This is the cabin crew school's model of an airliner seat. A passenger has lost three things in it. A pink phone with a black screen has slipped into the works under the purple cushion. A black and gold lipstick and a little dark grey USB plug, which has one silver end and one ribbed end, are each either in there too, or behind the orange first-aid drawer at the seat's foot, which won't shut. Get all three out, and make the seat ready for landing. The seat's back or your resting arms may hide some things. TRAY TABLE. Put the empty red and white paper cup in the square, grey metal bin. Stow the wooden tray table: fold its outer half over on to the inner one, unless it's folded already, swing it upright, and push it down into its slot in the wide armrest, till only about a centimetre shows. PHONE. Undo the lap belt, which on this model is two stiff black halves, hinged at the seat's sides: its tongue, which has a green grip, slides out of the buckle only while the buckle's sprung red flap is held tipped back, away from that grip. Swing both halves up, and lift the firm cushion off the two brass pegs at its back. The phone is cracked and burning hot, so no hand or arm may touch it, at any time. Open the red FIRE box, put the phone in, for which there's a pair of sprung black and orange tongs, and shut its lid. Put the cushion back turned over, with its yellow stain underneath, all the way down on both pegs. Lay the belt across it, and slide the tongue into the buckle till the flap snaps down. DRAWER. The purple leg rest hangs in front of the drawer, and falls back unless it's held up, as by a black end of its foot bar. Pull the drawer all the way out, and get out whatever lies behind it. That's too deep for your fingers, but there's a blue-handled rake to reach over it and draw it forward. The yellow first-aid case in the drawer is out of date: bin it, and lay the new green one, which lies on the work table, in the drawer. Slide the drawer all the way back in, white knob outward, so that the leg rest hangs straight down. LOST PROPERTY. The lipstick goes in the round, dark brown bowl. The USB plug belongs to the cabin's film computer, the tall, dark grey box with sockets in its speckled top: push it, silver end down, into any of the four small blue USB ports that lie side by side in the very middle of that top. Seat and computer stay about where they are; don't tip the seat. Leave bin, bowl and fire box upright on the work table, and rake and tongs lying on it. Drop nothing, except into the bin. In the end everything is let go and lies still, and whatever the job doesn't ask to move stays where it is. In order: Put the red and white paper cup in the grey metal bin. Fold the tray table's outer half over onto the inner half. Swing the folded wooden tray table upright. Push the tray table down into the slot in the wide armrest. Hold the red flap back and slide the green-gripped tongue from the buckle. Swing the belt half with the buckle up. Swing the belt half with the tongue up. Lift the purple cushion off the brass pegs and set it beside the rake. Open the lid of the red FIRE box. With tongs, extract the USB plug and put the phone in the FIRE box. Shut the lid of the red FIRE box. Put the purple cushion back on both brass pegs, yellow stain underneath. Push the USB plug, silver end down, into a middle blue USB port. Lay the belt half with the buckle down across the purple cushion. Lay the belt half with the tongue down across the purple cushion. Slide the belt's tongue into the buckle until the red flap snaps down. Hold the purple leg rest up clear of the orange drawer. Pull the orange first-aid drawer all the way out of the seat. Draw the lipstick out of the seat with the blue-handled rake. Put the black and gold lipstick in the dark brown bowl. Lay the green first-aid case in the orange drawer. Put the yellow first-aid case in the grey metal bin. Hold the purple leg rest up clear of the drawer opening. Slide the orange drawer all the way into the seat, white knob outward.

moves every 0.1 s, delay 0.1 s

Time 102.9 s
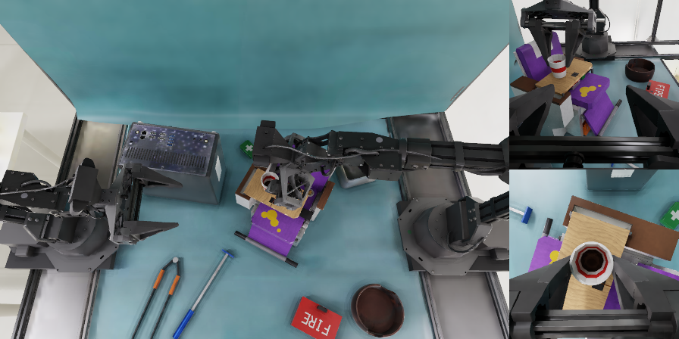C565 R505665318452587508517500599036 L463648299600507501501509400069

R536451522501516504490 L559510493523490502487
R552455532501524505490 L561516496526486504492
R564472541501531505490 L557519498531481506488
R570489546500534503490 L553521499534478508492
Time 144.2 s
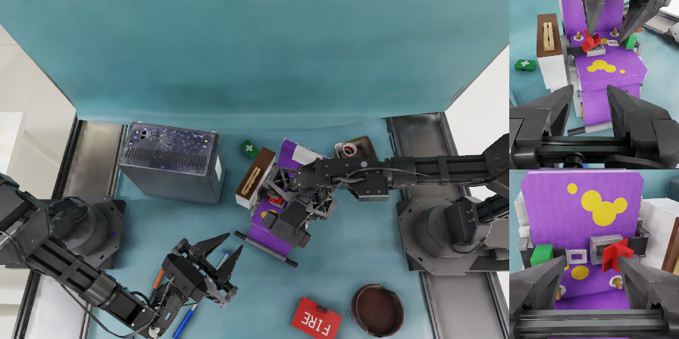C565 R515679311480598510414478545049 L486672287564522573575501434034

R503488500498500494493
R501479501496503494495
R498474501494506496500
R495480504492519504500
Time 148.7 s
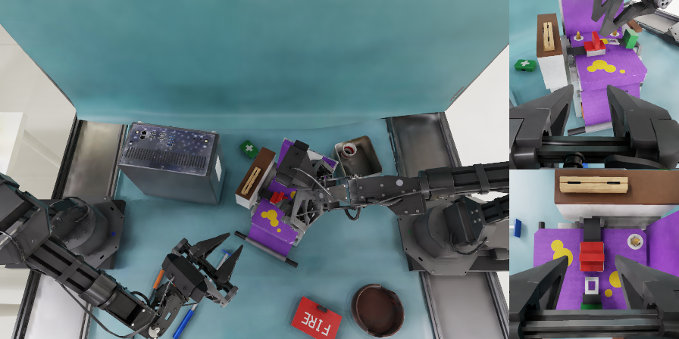C565 R512672313448581527546500589047 L486672287564522573575501434034

hold
hold
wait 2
R500505501
R499510500
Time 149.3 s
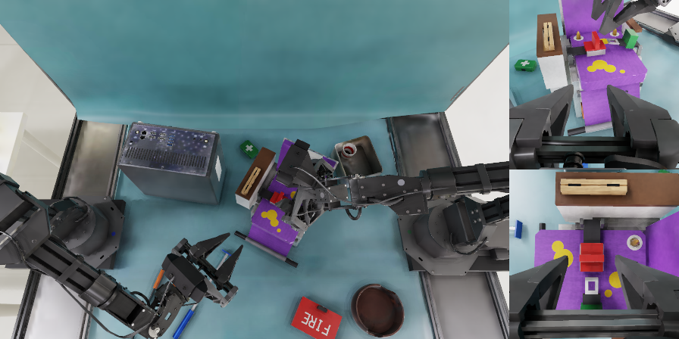C565 R512672313447580527546500589047 L486672287564522573575501434034

R500520499
R500528500
R500532499
R500530499
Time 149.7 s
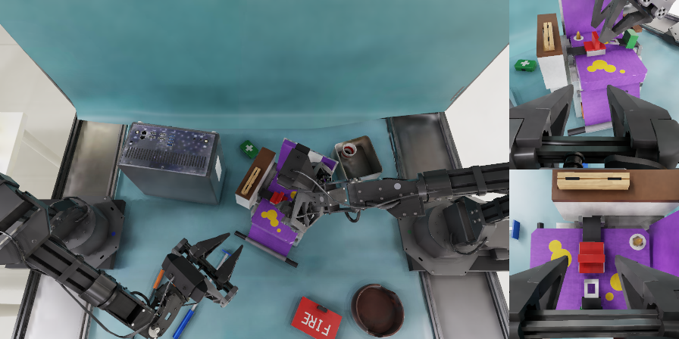C565 R512678313446580528546501589047 L486672287564522573575501434034

R500523499
R501519499
R501513500
R501510500
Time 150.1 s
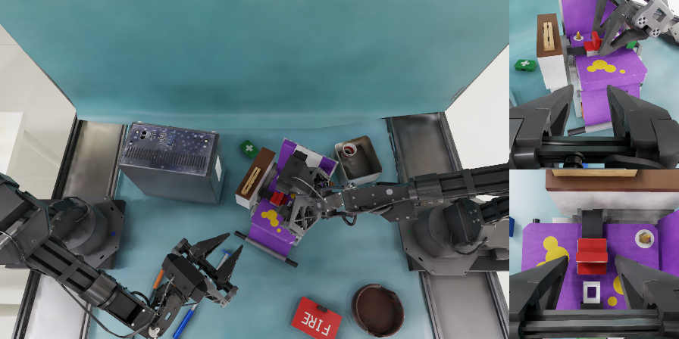C565 R512683313446580527546500589047 L486672287564522573575501434034

R501508500
R501508500
R502508500500501498476
R502508500500501498476
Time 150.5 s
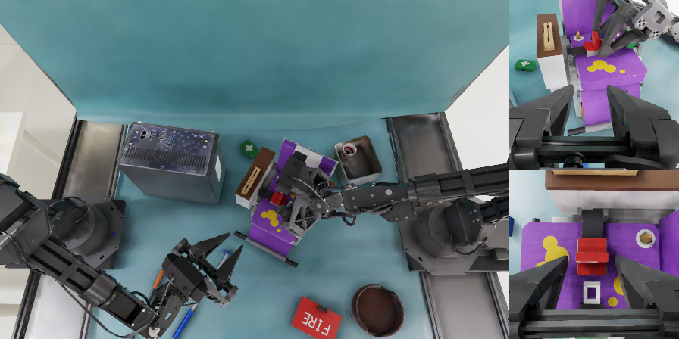C565 R512683313446580528546501589037 L486672287564522573575501434034

R501507499500500499487
R501507499500500498494
R501507499500500498494
R501507499500500498494
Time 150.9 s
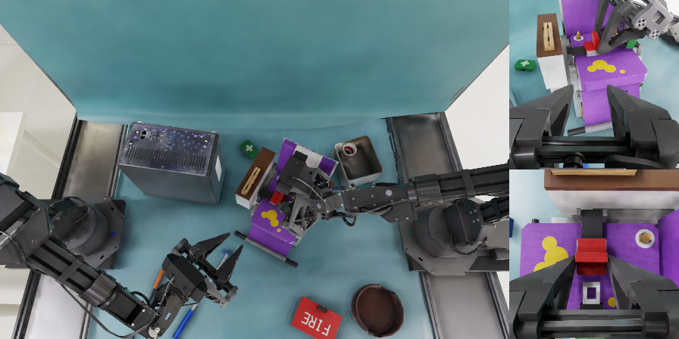C565 R512683313446579528546500589030 L486672287564522573575501434034

R501503500498500495504
R501500500496500492500
R498493501493501484500
R495486503490501479500
R491482504488501476500
